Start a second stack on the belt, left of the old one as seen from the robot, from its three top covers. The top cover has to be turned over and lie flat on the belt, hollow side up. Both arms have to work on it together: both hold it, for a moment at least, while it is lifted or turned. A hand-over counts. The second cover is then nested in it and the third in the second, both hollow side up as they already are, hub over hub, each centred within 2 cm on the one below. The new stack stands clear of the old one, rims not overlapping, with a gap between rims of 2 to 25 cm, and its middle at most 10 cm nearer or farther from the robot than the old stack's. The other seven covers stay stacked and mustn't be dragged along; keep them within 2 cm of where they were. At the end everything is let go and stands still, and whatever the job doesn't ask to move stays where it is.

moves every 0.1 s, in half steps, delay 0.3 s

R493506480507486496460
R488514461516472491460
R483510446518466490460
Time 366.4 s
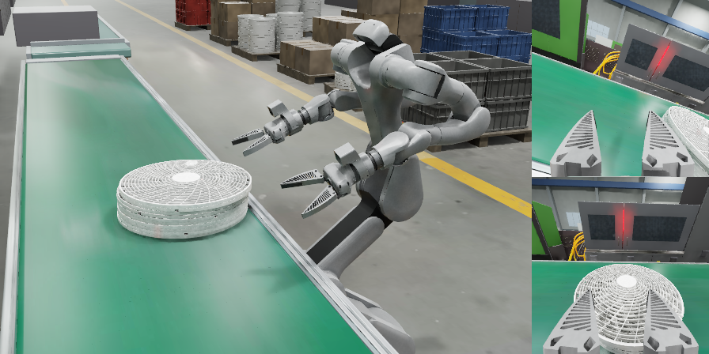C520 R475659758412535468465499594119e631621797 L517659638412536470458467585119e667619705

R481506443516466491460
R481506443518466493460
R479506444518466493472
R479504447518466493487
R477506451519466494500
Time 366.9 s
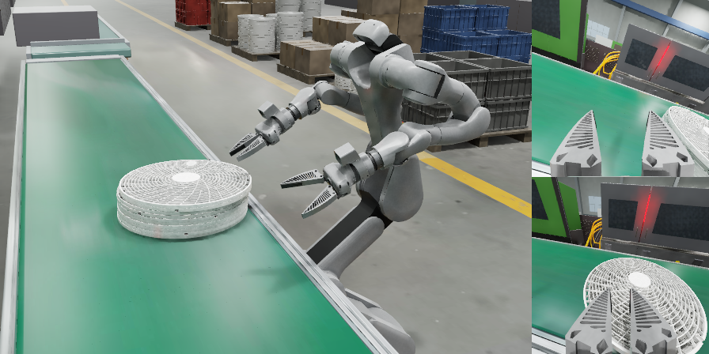C520 R472664747427550453441489580026e610639808 L517659638412536470458467585119e667619705

R476508453520466493500
R477510454520466493500e317496547
R475506458520466493500e327466552
R474508467522468495500
R475508477525470495500
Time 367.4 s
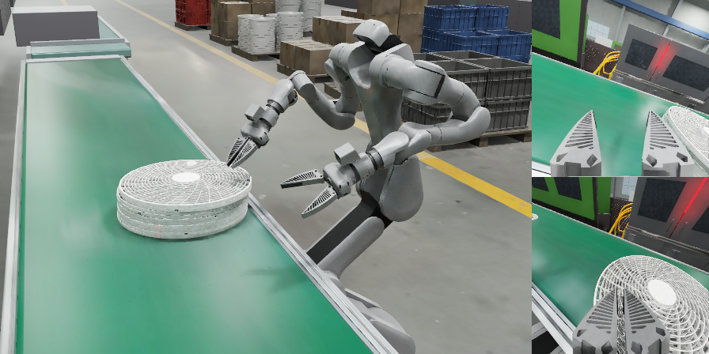C520 R469668733449564442418485555013e568648820 L517659638412536470458467585119e667619705

R479506481525470492500e355410534
R476502497527474495500
R477496501526474496500
R487496509526474494500e400396509
R485488516526476496500e408398500
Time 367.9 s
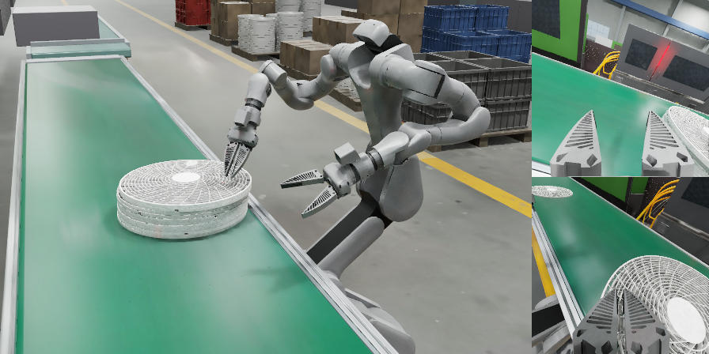C520 R469673725474579445404486526013e532633829 L517659638412536470458467585119e667619705

R485480529528480499500
R489476536528482499500
R498476547527484501500
R496474554527486504500
R504476557525490502500
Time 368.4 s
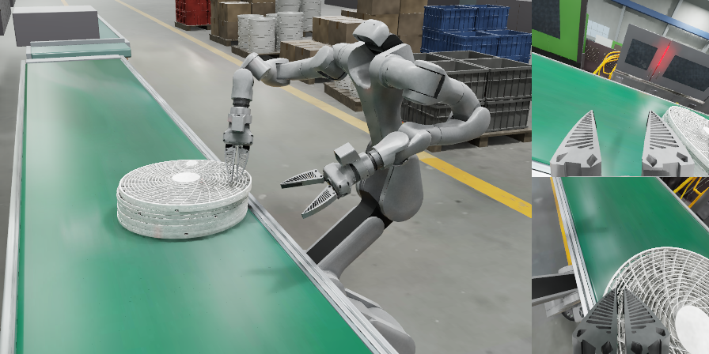C520 R475679731495594465400495500013e511612828 L517659638412536470458467585119e667619705

R505470556524492503500e473390499
R486466530512496508500e484420500
R485466529511498509500e490432501
R500478531511498504500
R501482528511498504500
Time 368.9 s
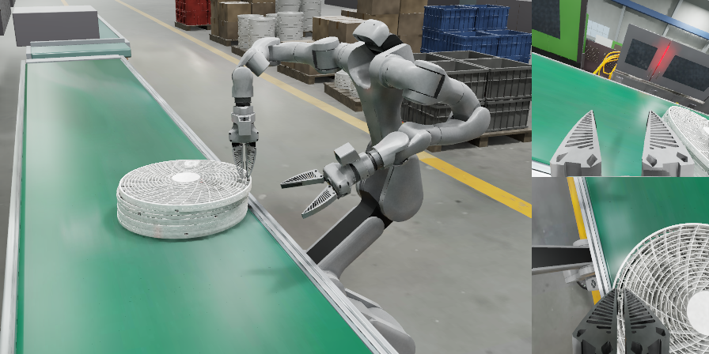C520 R481679745501599485400499490013e503593828 L517659638412536470458467585119e667619705

R499488514505498503500
R492486509504498505500
R506496516506498500500
R507496518506498500500
R506496516
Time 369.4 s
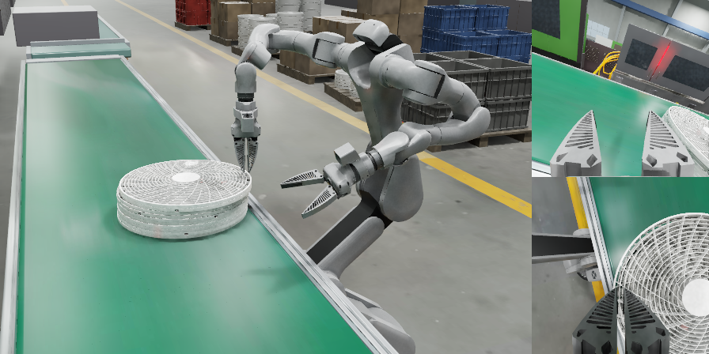C520 R483678752500600494401499489013e502583828 L517659638412536470458467585119e667619705

R505496512504500502500
R505498512e496472495
R496494508504500502500
R494490502
R504498507503500500500
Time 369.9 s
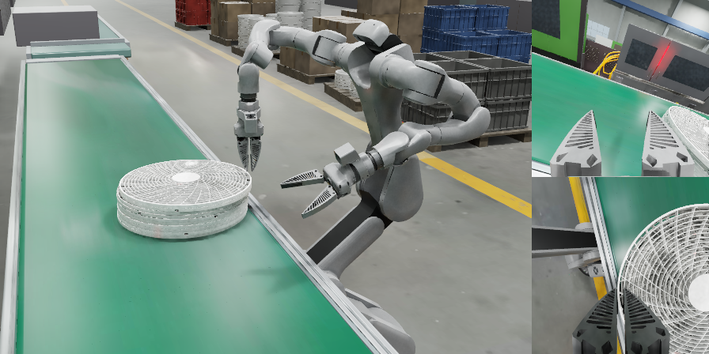C520 R486678756501600498401500488013e502579828 L517659638412536470458467585119e667619705

R505500509e500476497
R504500505e500478497
R487490490
R496496495
hold
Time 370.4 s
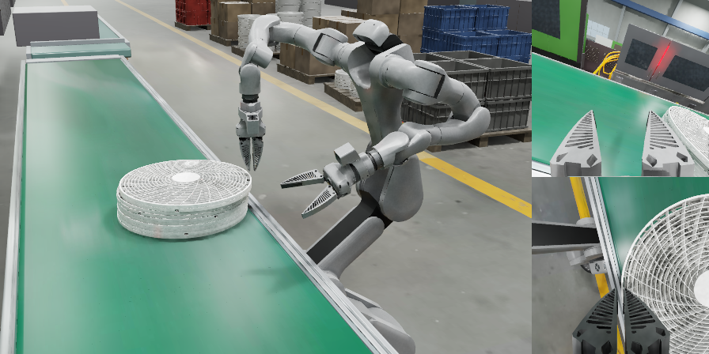C520 R486678758500600500401500488013e502575827 L517659638412536470458467585119e667619705

hold
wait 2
R504518486500506500500
R506538474499512498500
R510550494503508497500
R508544504e490500488
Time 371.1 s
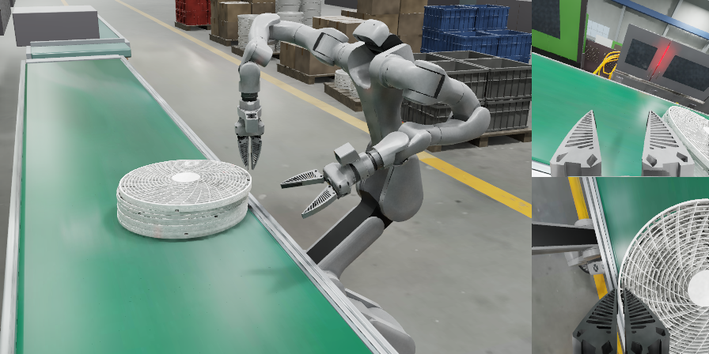C520 R485677754499600498401498490013e501574826 L517659638412536470458467585119e667619705

R507536502e495488491
R493522495
R497512500500502500487
R498506501500502500487
R500504503500500500494
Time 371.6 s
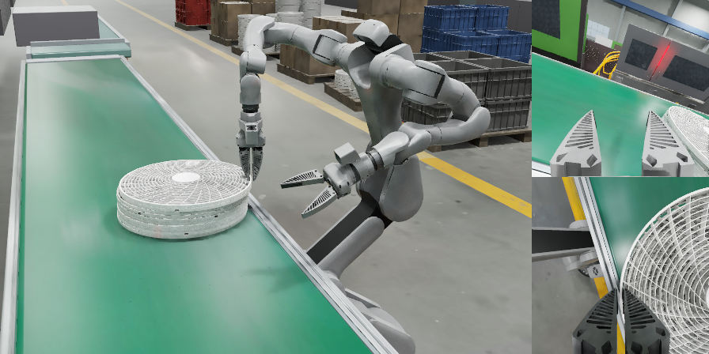C520 R487687753500600500400500493013e498576823 L517659638412536470458467585119e667619705

R501504502500500500494
R501504502500500500494
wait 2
R500496500
R500488500500498503494
R500468500500500506494e503460500
R498452501499500508494e506446500
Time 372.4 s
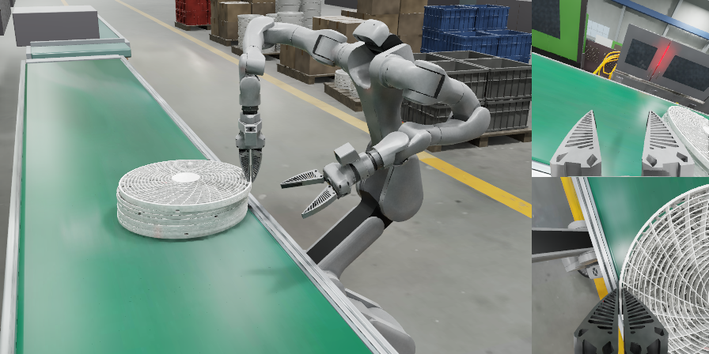C520 R487688754500600499400500494006e498575823 L517659638412536470458467585119e667619705

R485432492499498514495
R485426494500500516495
R488452502501500510495
R490482503
R494494502
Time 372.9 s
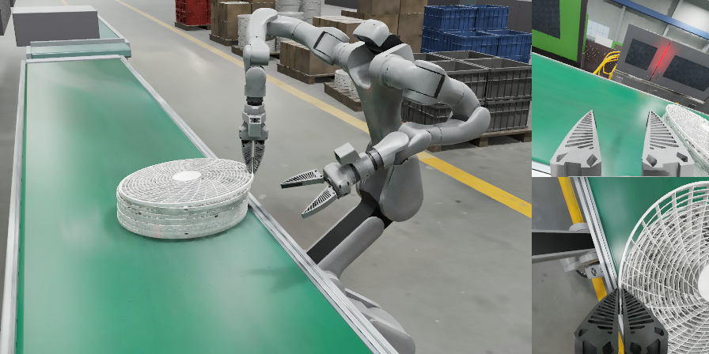C520 R488677753494600499400494494006e499568823 L517659638412536470458467585119e667619705

R494496502
R494496502
R494496502
R496496501
hold
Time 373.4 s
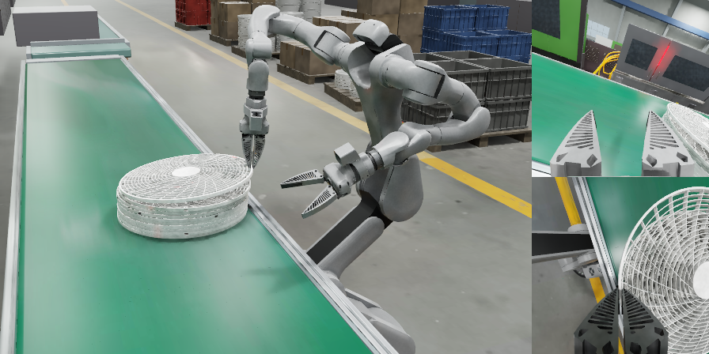C520 R487675753492600499400492494006e500566824 L517659638412536470458467585119e667619705

hold
hold
hold
hold
hold
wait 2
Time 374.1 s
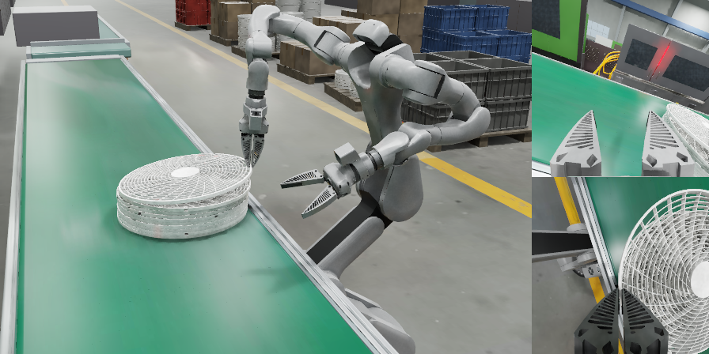C520 R487674754492600499401492494006e500566824 L517659638412536470458467585119e667619705

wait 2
R500490500500500503495 L485474510500512506460
R500482500500500506494 L470450520499524511460
R499486498 L475458516499518511460e513516444
R498462491495500507494e519460510 L471454519499518511460e516516429
R500436484491500511494e531450521 L468446524498528513460
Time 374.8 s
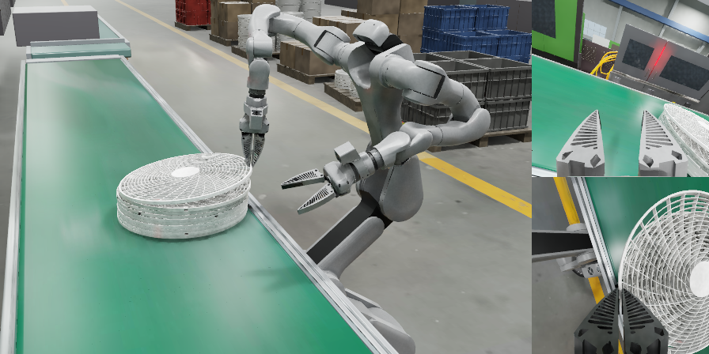C520 R487673754490600499401490494006e501565824 L516656639409534475463467587086e667621703

R488416452477500507494 L461438531499532514474
R491418440465500496494 L460438526502532514489
R494424440463502490494 L461436525502532512500e466554395
R501430439463504487494e549538545 L461436525502532512500e461546383
R497430432461502488494e543534535 L462440527501534510500
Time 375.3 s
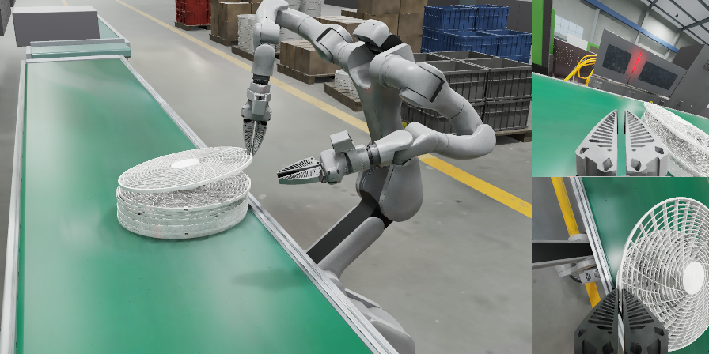C520 R486658746488598485401487495007e507562829 L507641645402522499490463592012e665630684

R488420427461500491494 L465440524502534509500
R489426431461500488494 L466440521504534507500
R494434434461502488494 L467442520502532506500
R494436434461502488494 L469442519502532506500
R489424431459500492494 L471444519504534505500e440468380
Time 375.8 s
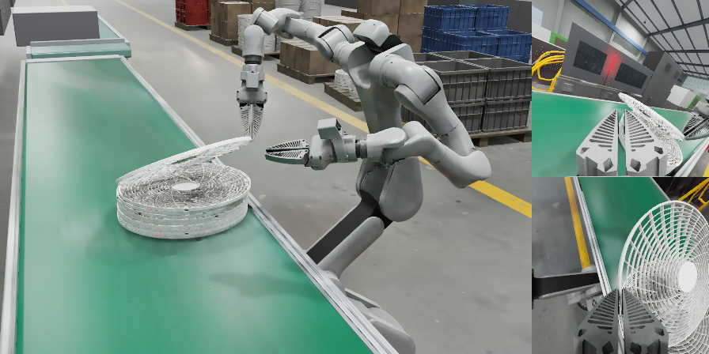C520 R487640731499589455400498498007e518571839 L499626652405513529521459589013e653639657

R483414428459500495494 L471446519504534502500e444450382
R482414426459500495494 L472448516504532502500
R490436432460500490494 L473448515506532500500
R495444436461500488494 L476450515504532499500e434430409
R493444436461500491494 L478450514504532499500e434416417
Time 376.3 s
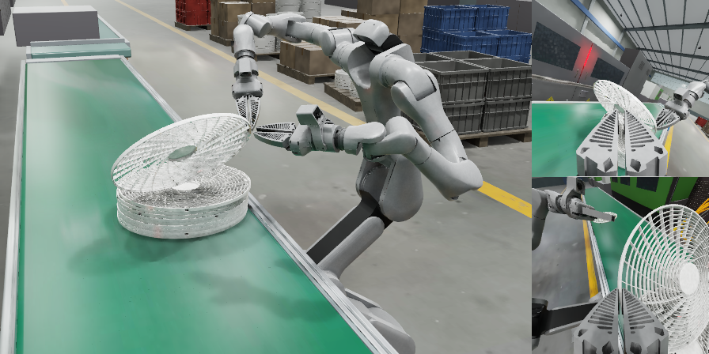C520 R487627715508570429400510498007e524576842 L492612658417508556547455576013e636633629

R498462436461500488494 L477450509504530499500
R501476439463500484494 L475448508506530498500
R501480442463500484494 L478444508506530498500
R501498467480500488494 L485456497501516502500
R504506473482500489494 L485460494500512503500
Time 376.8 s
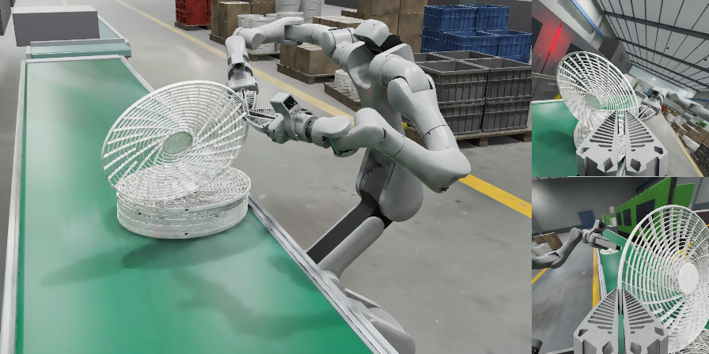C520 R486615700514545412402517493007e525578842 L487604664436505577564449557013e620619612

R500492463477500491494e479500491 L485470507504518499500e445446478
R501498465478500490494 L486462502503518500500e443446480
R503512482489500491494 L490466495500508503500
R501506486491500492494 L492472496500506503500
R497494481488502495494 L494484502502510499500
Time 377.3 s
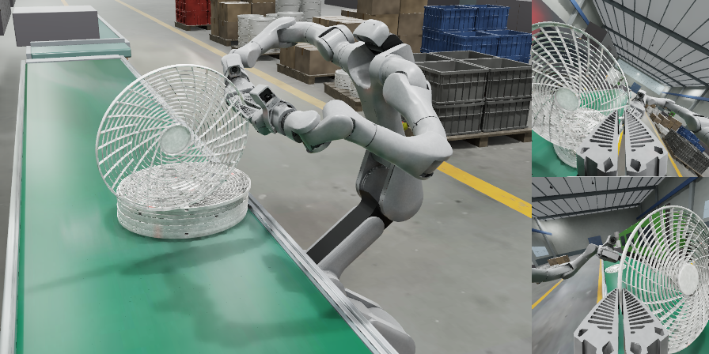C520 R486611689517521404403523488007e520578841 L484596667454503589573444539013e603606604

R500498482488502495494 L491480502503510500500
R501498486490500495494 L494478502503508500500
R501498489492500496494 L494484502502506499500e480476496
R499498490492500496494 L496488501500506500500e485474494
R499498490492500496494 L496482498500504503500
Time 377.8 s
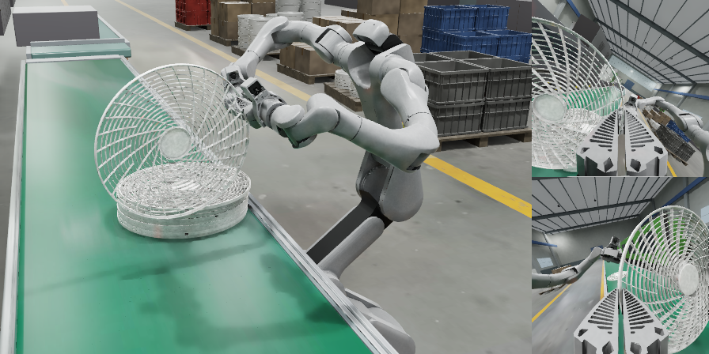C520 R486611685517512402404526487007e516578838 L482591667461501592575443533013e595601602

R499498490492500496494 L494484500501504502500
R499498493493500498494 L496490501
L497494500
Le496488498
R497496500 Le499490498
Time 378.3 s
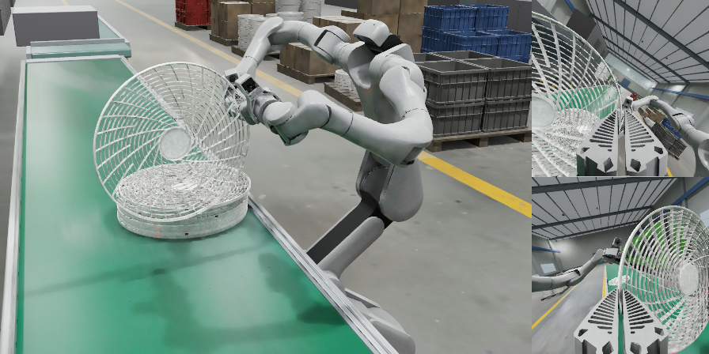C520 R486611682517506402405527485007e513578836 L481589668465501594577443529013e591597601

R497496500 L499496496
hold
hold
hold
hold
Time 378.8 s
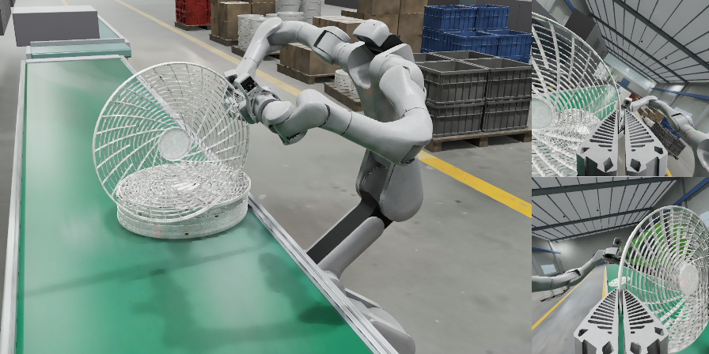C520 R486611682517506402405527485007e512578836 L481589668465501594577443529013e592597601

L496502514505488496500
L492502528508474494500
L502522524505482490500
L501530523501494492500
L494510521
L494500521501498502500
L496498517
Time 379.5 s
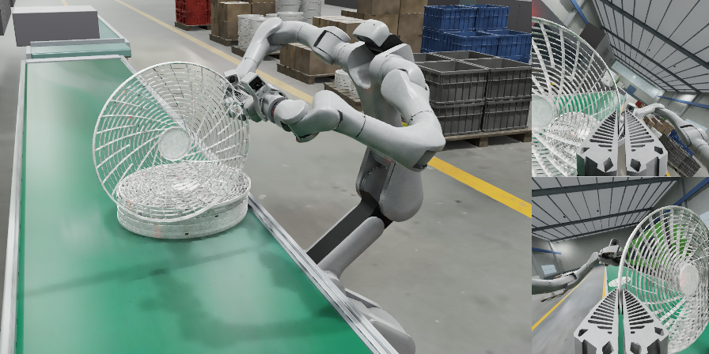C520 R486610682517505402405527485007e512578836 L479589671453499588570439537013e599601602

L496498514
L495498512
L496496514
L496496514
L496496514
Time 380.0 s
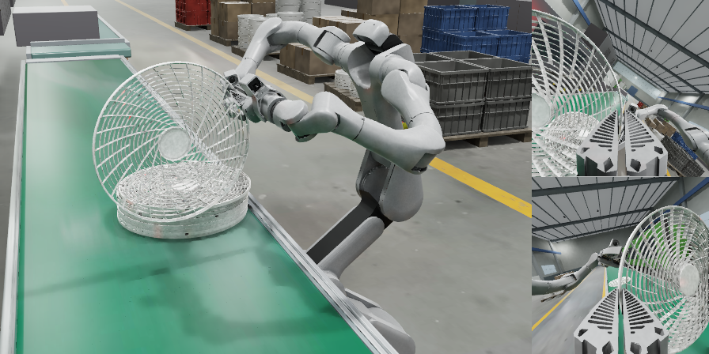C520 R486610682517505402405527485007e512578836 L478589675452499588570439538013e599602603

L498496510
L501496504502500499488
L501498504502500499488
L503500503500500500495
L504498505500502500495
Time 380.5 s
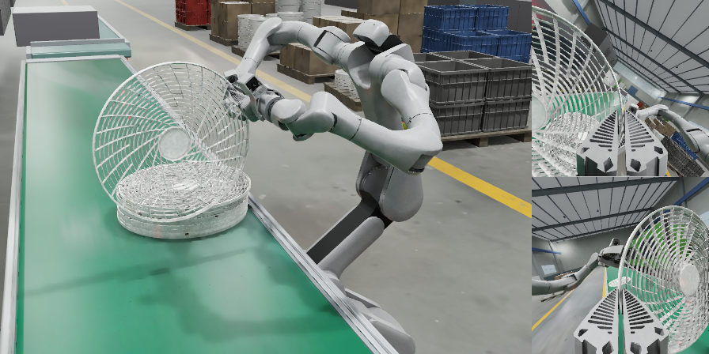C520 R486610682517505402405527485007e512578836 L476589677452499588570439537006e598603603

L504498505500502500495
L503500503
L503500503
L503500503
L503500503
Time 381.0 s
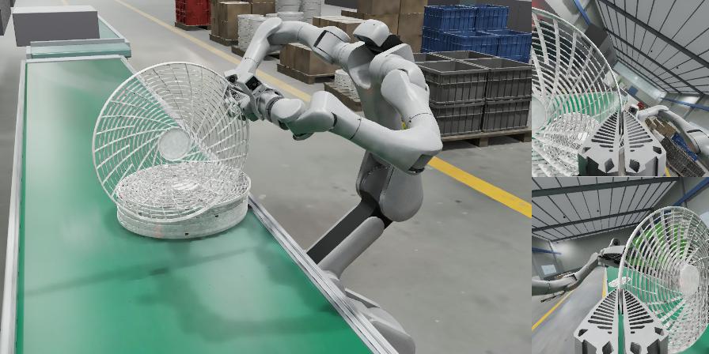C520 R486610682517505402405527485007e512578836 L476589677452499587570439538006e598603603

L503500503
L503500503
L503500503
L503500503
L503500503
L503500503
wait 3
R500500500502500499514
hold
hold
R496502501500502500494 L504498502
R494502500500502500493 L504498502
R494502500 L504498502
R494502500 L501496502
R494502500 L503496503
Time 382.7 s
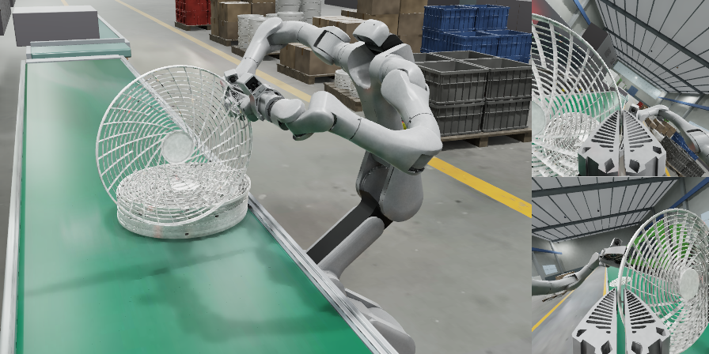C520 R487610682518505402405528484011e513578836 L476589677452499588569439538005e598603603

R494502500 L504496502
R492502515 L503496500
R489500530 L504496502
R485504550503500503505 L503500500497500500496
R482506562504498505506 L500504497495498497496
R478514563508494512500 L499514490484498490496
R474522562512492521500 L502520487476500487496
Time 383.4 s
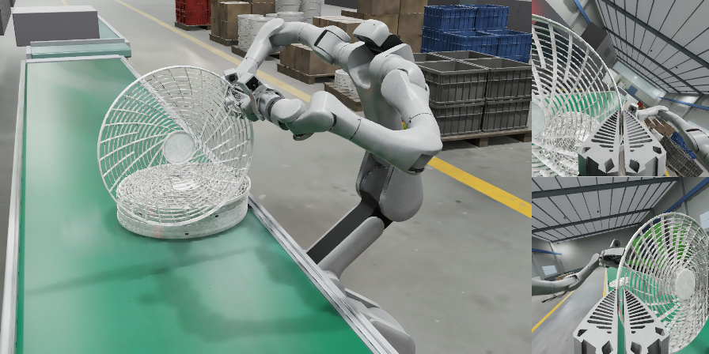C520 R485610687518505402405527484012e516580838 L477589677453499588570438537005e598601602

R471532559516490525500e510508502 L505526475470498486496
R470534557518488527500 L510534465466498484496e498426491
R471542556518488524500 L512548458466496482496e502426493
R471542556519488526500 L513542450467496486496
R473536555519488529500 L512550456467496486496
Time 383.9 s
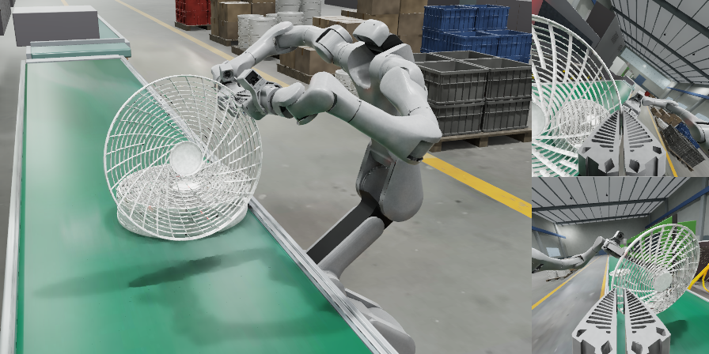C520 R480615703525519405403511477015e521582841 L480598675455524586561438549005e596593601

R471534556517488530500 L513552466471498485496
R471532556516488528500 L511558473473498486496e494464500
R471534556518486527500 L509558479474498488496e500456500
R471534556518486527500 L503554479474498491496
R473536555518486527500 L500552484475498492496
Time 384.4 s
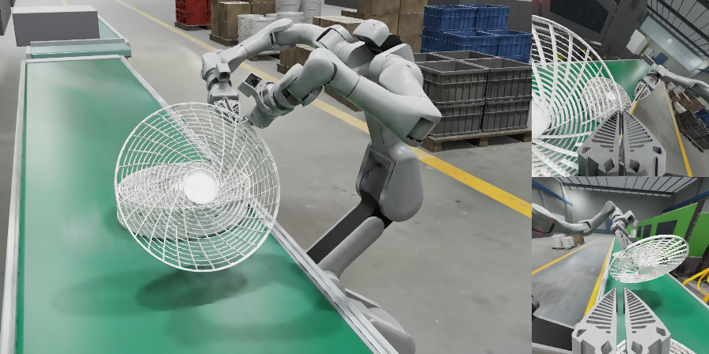C520 R474625717528540413406493467015e519580840 L485615667461552576551444565005e594581600

R473534555516486525500 L499556490478498493496
R471534556516486525500 L499556490478498493496
R473538557518486524500 L499560496478498493496
R474536556517486523500e489476493 L496556498478498493496
R474536556517486520500e488474492 L497560505479500491496
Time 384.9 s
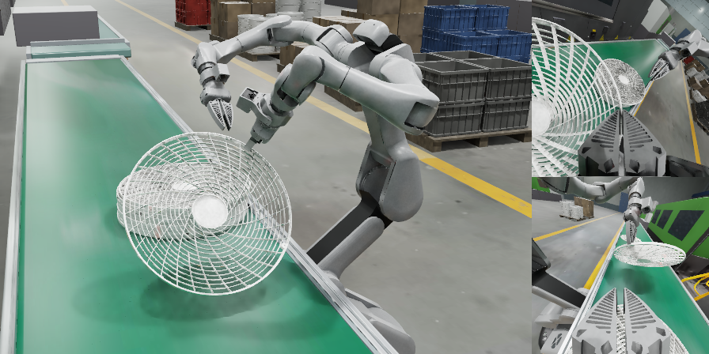C520 R467634731526559424415477452015e517576839 L487633665468571563544453576005e590574600

R470532557517484523500 L494554508479500494496
R473536557517484520500 L495556512479498494496
R475538558516484518500 L496562514481498493496
R475540560517484517500 L493560516481500493496
R475540560517484517500 L491560521482500494496e451480513
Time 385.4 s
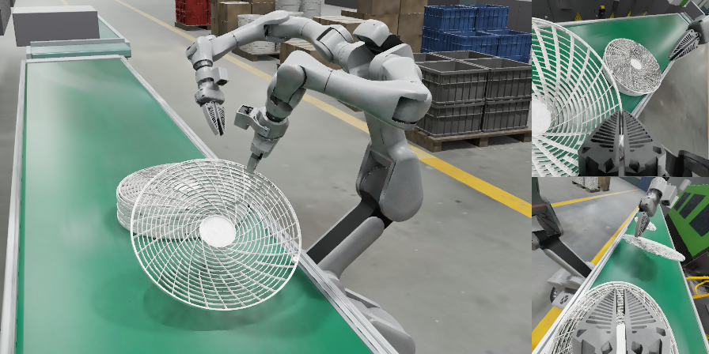C520 R460642745523574437428469438015e514572837 L489650667475584548539463584005e582571601

R477540559516484515500 L488558520482498494496e450478516
R475538558516484515500e484482487 L483544517482498497496
R475538558517484514500e483482486 L489554518483500496495
R473532557517484514500 L493562516485500494495
R473536557516484513500 L494564518484500493495
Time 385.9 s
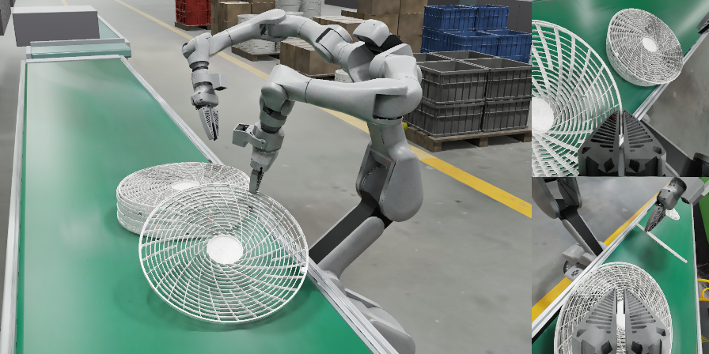C520 R454652760519585451443469424015e511570834 L490668672482592534536474589005e570570604

R474540559516484513500 L496566517484500493495e439500530
R477540559516484513500 L496564517485500494495e443500532
R477538556515484511500 L492560512483498496496
R477536556515482511500 L495564512485498494496
R477538559516482510500 L497566515485500494496
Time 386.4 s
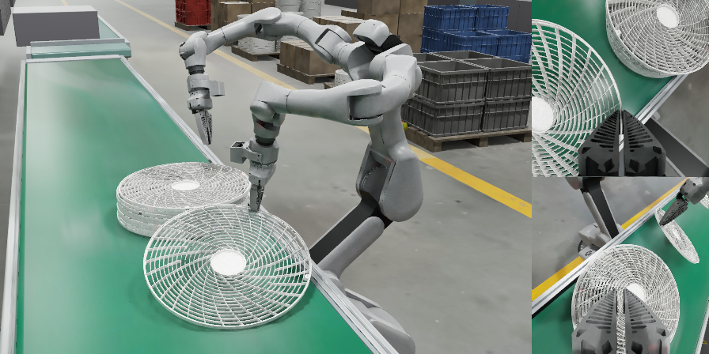C520 R447660774514593466460474412015e507569831 L492685676490597522535483592005e556573611

R477538559515484508500 L500562513486500493496
R478540558516484507500 L501556510488500495496e452504543
R480540559516484507500 L500548506489500496496e460498539
R478540558516484507500 L488534505490500498496
R483538554515486508500 L490530501493500498496
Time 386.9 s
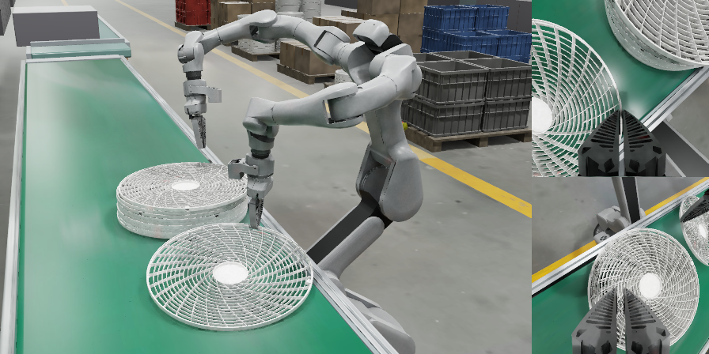C520 R440668788509598481477483404015e503571828 L493702679496600509534493594005e544576620

R486532546512488505500 L496530498493500498496
R489524536508490504500 L497526497493500498496e479496528
R495516522507496502500 L495516497e483486523
R497514518504496502500 L487506500
R491514521505496503500 L490508498496498501496
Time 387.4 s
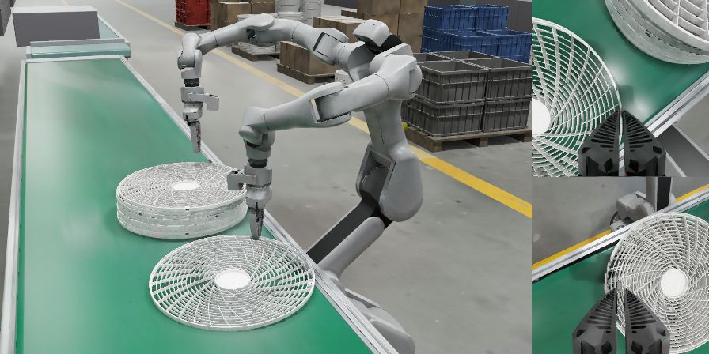C520 R434676800504600493490493401015e501574825 L494710680500600503534497594005e537577627

R495514522505496503500 L495512497
R494512518504496502500 L495512497
R493510514504498502500 L496510495e489488518
R496510514 L496510495497500500496e488484520
R493508514504498502500 L486500499
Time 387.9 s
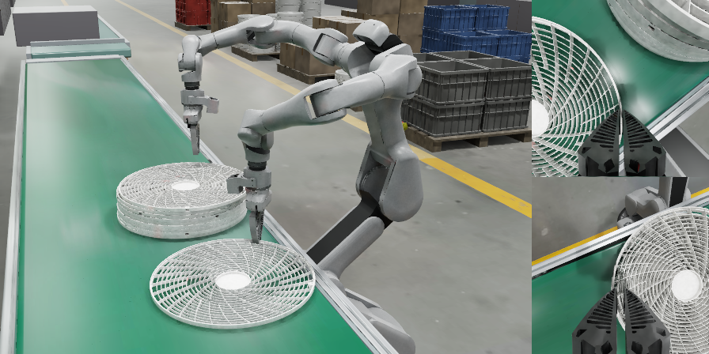C520 R433678804502600497494497400015e500576825 L493712681500600501534499594005e534576631

R493508514 L490504498
R495508512503498503500 L493506495496500501496
R498506510e500488500 L493506495
R497502505e499486498 L493502495
R487492500 L495502494
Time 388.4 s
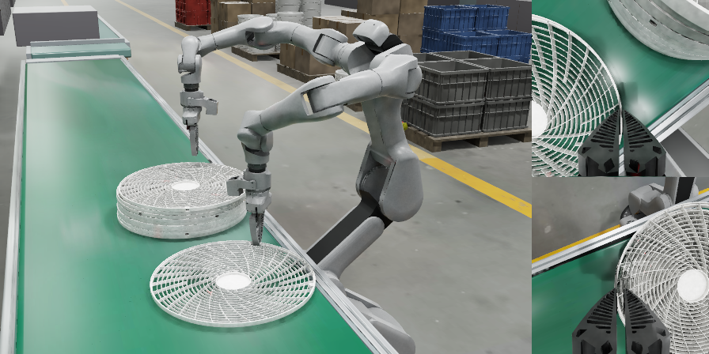C520 R432680806501600499496499400015e500576825 L493713681501600500534500594005e533575633

R493498504 L495502494
R495500507 L495502494e498492504
R497502505 L496502495e498492504
R497500503 L494498500
R498500501
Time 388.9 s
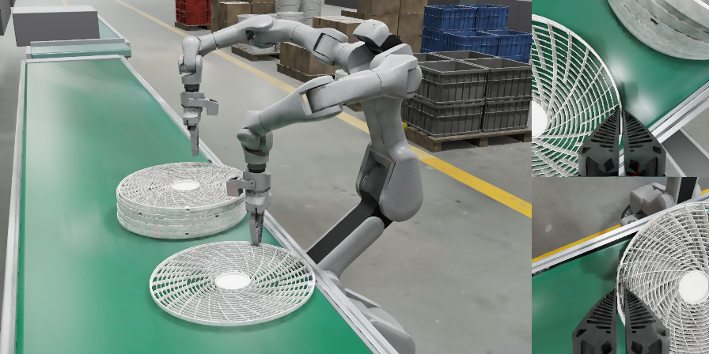C520 R432680806500600499497499400015e500575825 L493714680501600499534501594005e532575634

hold
L497498500500500500514
L497498500500500500509
L500500500500500500506
hold
hold
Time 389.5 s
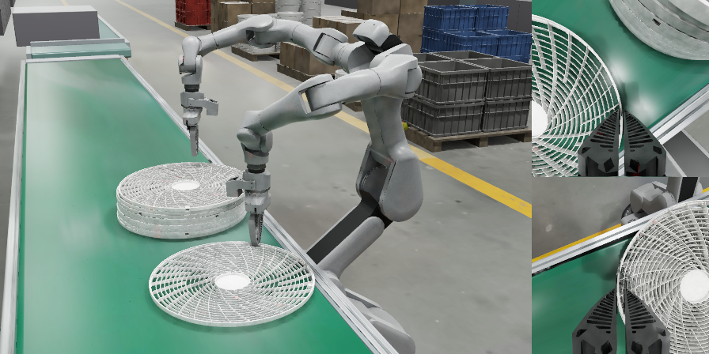C520 R432680807500600499496499400015e500575825 L492714680500600499534501594014e532574634

hold
L503484500
L503468500
L496452501500514500500
L493442504500530500500
L491438505500538500500
L492440506500540500500
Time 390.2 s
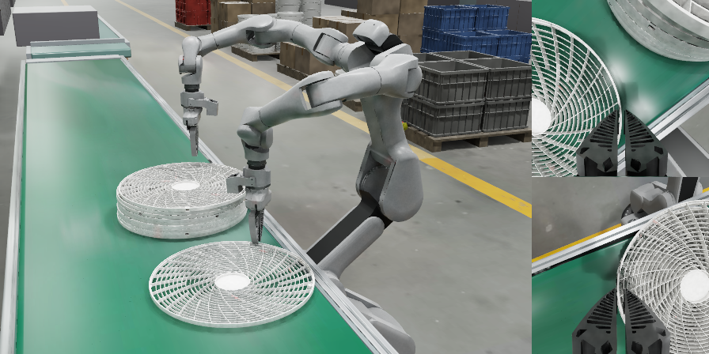C520 R432680807500600500496500400015e500575825 L493709681500600499537501593013e532571634

L494440505500538500500
L495442504500538500500e503454513
L495442504497538500500e504450517
L491438505498538501500
L492446509498538501500
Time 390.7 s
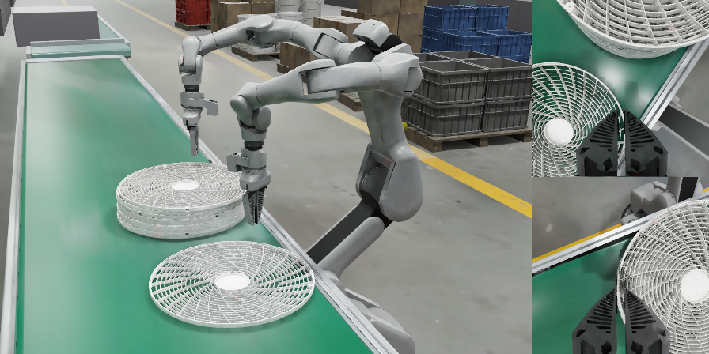C520 R432680807500600500496500400015e500575825 L491694683500600500567500574013e533562636

L498458507499536498500e506458516
L495466512499536498500e505446527
L481466518500538503500
L480478522501538502500
L481486524500538500500e499458543
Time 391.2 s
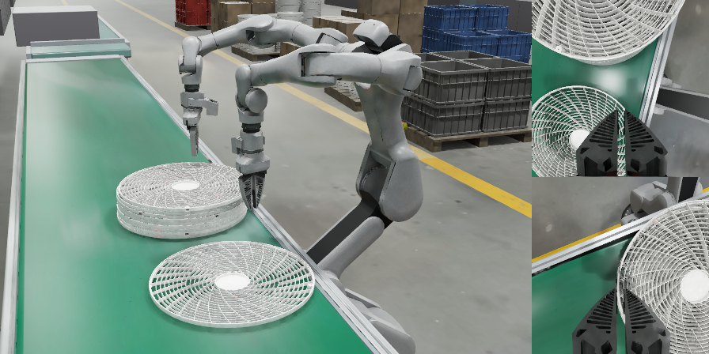C520 R432680807500600500496500400015e500575825 L488682685500600499588500548013e534553640

L478492527500538500500e496466545
L471492527500538503500
L475498526500538503500
L475500526501538502500
L475500526500536500500
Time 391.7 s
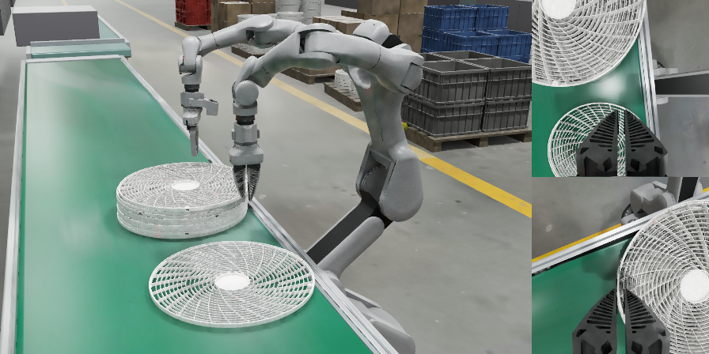C520 R432680807500600500496500400015e500575825 L484679690500600499599500515013e534544648

L475500526500536500500
L476500528501538502500
L478500527501538502500
L478500524500538500500
L477502525500536500500
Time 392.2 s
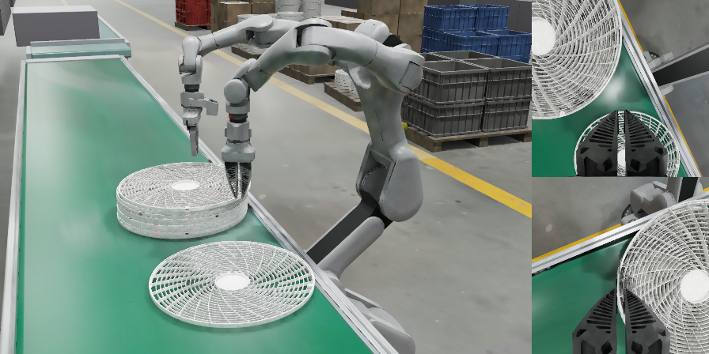C520 R432680807500600500496500400015e500575825 L478679697499600500598501481013e532544655

L478504527500536500500e486520512
L481506527500538500500e486522512
L490504519502522499500
L492502515502518499500
L486502514500522500500
